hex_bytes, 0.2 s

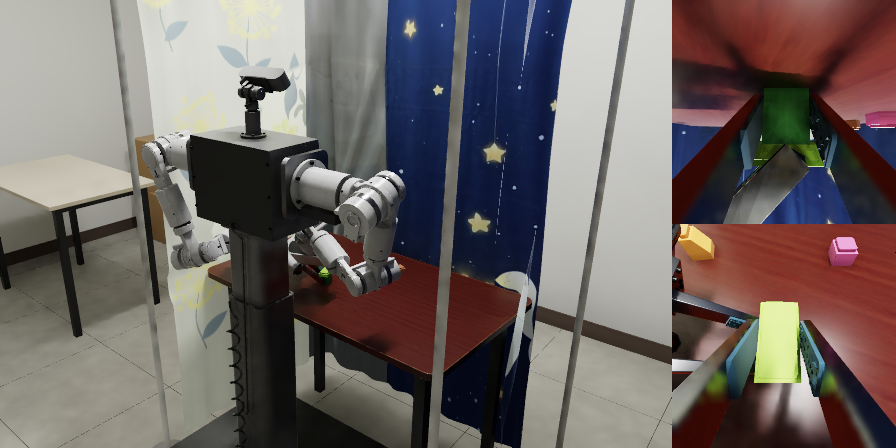R -34 841 1852, 24 70 67, 94 0 -34, 31. L -44 879 1859, 78 56 -28, 34 -1 94, 31. Camera 895, 0 34 94, 100 0 0

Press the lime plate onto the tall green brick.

8097FB7ED8147E281B7C58087F77FB7FE80980CFFF
